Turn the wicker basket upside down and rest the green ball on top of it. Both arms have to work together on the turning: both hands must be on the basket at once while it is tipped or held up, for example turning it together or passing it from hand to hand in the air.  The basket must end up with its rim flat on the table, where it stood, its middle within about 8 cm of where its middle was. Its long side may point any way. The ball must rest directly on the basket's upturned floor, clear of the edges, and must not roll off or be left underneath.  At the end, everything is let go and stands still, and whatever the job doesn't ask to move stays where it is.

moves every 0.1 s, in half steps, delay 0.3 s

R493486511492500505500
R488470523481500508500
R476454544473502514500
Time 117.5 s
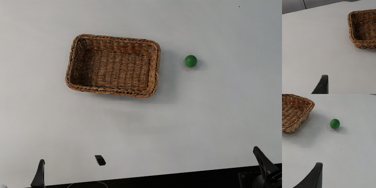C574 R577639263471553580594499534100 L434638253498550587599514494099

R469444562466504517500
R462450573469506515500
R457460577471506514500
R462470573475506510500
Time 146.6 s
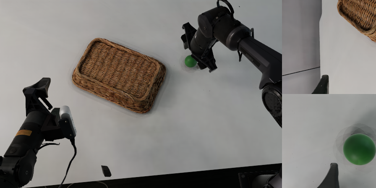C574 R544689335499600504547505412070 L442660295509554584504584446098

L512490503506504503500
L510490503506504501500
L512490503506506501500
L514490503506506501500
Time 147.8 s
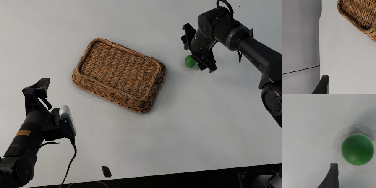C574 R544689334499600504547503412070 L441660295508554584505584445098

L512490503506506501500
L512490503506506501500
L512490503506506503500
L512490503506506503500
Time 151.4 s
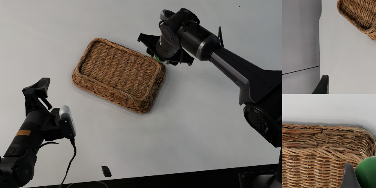C574 R515678329492599514592513463043 L441660295508554584504584445098

R426496494516446499490 L506494503
R428498492516446499490 L504496500
R430500492516446499490 L504496500
R450498498512460501490 L502496500
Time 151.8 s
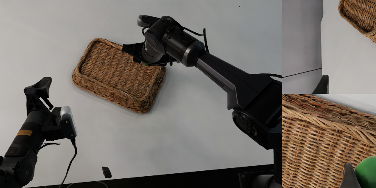C574 R505678327488598515599513491043 L443660296510553584503584446098

R454498498512466501490 L502496500
R456496498510470501490 L502496500
R454496496510470503490 L502496502
R460496497510474503490
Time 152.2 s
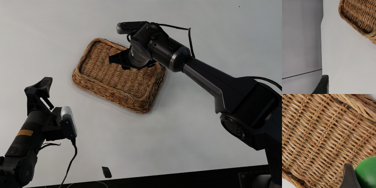C574 R496679325485598517598512514043 L443660296510553584503584446098

R468498495508478503490
R470496499508482503490
R470496499508482503490 L502496500
R470494499506482503490
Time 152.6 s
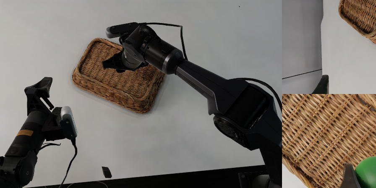C574 R491680324483597518595511529043 L443660296510553584503584446098

R472494498506482503490
R474496498506484503490
R482496496504488502490
R488494497504492502490
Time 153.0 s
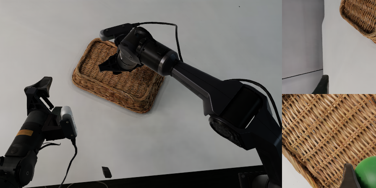C574 R488681324482597518593511536043 L443659296510552585503585447098

R490494499504496502490
R492492499
R492492499
R492492499
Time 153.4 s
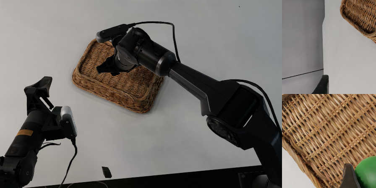C574 R486681324481596518591510541043 L443659296510552585503585447098

R492492499
R492492499
R494494501
R496494502
R498494502
R498494502
R498494502
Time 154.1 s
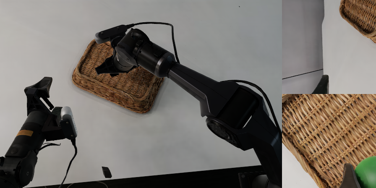C574 R485681324480596518590511542043 L443659296510552585503585447098

R500494502
R500494502
R500494502
R500496502
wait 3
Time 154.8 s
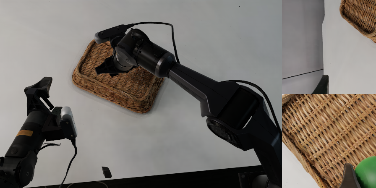C574 R484681324479596519590511542043 L443659296510552585503585447098

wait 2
R497524506
R495548510
R493556511
R495560510
R501542508
R503524506
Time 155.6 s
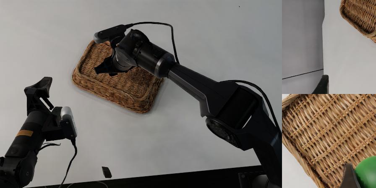C574 R483682324478596520590512543043 L443659296510552585503585447098

R503512506498502498524
R503508506498502498524
R505508506498502498520
R508510505
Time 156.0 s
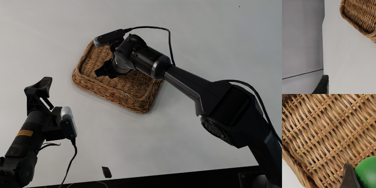C574 R482688325479596519590511543044 L443659296510552585503585447098

R508510503
R508510503
R508510503
R516488495
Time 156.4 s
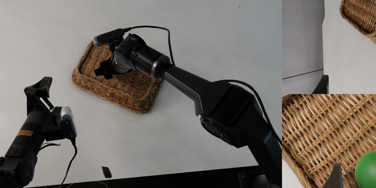C574 R482688325478596519590512543065 L443659296510552585503585447098

R525466488
R547440470
R562422457
R560440457
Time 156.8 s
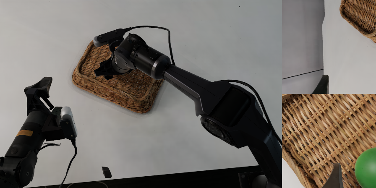C574 R483687325478596519590512543065 L443659296510552585503585447098

R547464466
R534486473
R526496480
R519496486
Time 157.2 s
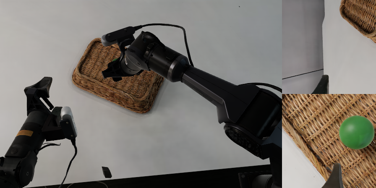C574 R491675319479596519590511543065 L443659296510552585503585447098

R517494489
R515494489
R515496489
R513498489
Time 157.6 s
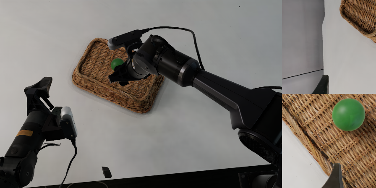C574 R495673315479596518590511543065 L443659296510552585503585447098

R511498491
R506500495
R504502498
hold
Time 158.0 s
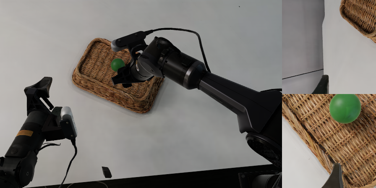C574 R497672313479596518590511543065 L443659296510552585503585447098

R502504500
hold
hold
hold
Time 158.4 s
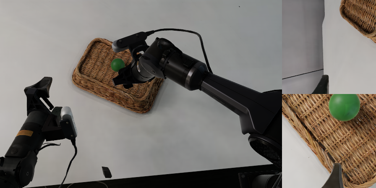C574 R498671313479596519590511543065 L443659296510552585503585447098

hold
hold
hold
hold
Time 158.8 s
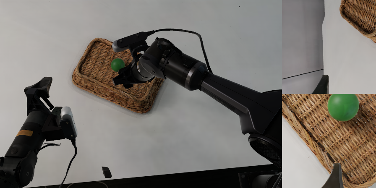C574 R498671313479596519590511542065 L443659296510552585503585447098

hold
hold
hold
hold
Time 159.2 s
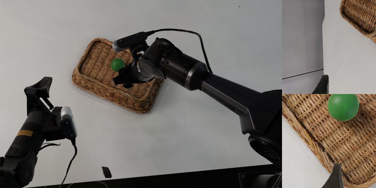C574 R498671313479596519590511542065 L443659296510552585503585447098

hold
hold
hold
hold
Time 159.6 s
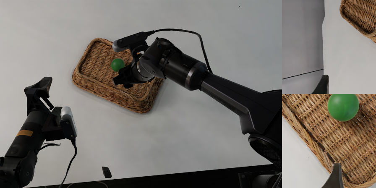C574 R498671313479596519590511542065 L443659296510552585503585447098

done
